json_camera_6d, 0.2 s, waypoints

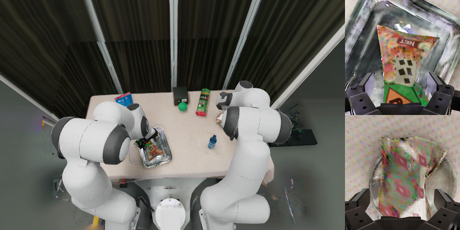R 394 14 1273, 1 54 84, -43 76 -49, 85. L -141 184 1165, 18 69 71, -72 58 -38, 70. Camera 1135, 0 -54 -84
{"right": {"position": [0.394, 0.014, 1.273], "rotation": [0.905, 0.354, -0.236, -0.426, 0.763, -0.486], "gripper": 0.085}, "left": {"position": [-0.141, 0.184, 1.165], "rotation": [0.667, 0.444, -0.598, -0.724, 0.576, -0.380], "gripper": 0.070}}

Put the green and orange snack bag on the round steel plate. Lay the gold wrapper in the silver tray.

{"right": {"position": [0.394, 0.017, 1.289], "rotation": [0.910, 0.349, -0.222, -0.414, 0.768, -0.489], "gripper": 0.085}, "left": {"position": [-0.141, 0.187, 1.185], "rotation": [0.663, 0.431, -0.612, -0.724, 0.579, -0.376], "gripper": 0.070}}
